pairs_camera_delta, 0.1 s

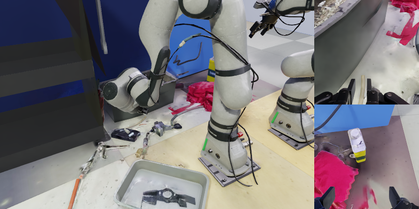R 563 -391 1229, -19 50 84, 89 -27 36, 89. L -81 37 1139, 28 25 93, 88 31 -35, 23. Camera 724, 0 -84 -54

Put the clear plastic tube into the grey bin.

L: position x=+1 y=+17 z=+18 rotation rx=-2.4 ry=+0.4 rz=+1.4 grip=+1
